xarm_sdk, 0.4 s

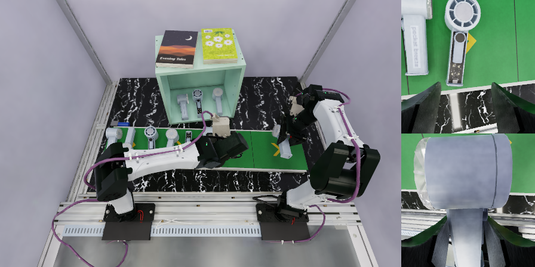R 253 -321 151, 9 19 -98, -18 -96 -21, 38. L 220 -76 154, 70 -23 -67, -11 -97 22, 57. Camera -117 8 853, 51 1 -86, 1 -100 -1
right.set_servo_cartesian([253.2, -320.8, 150.8, -168.0, -3.1, -11.1])
right.set_gripper_position(370)
left.set_servo_cartesian([220.2, -75.6, 154.5, 162.2, -45.0, 6.3])
left.set_gripper_position(562)

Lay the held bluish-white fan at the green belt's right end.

right.set_servo_cartesian([269.1, -381.6, 139.7, -177.4, -13.1, -4.6])
right.set_gripper_position(0)
left.set_servo_cartesian([231.4, -77.0, 129.2, 171.2, -57.7, -1.8])
left.set_gripper_position(569)
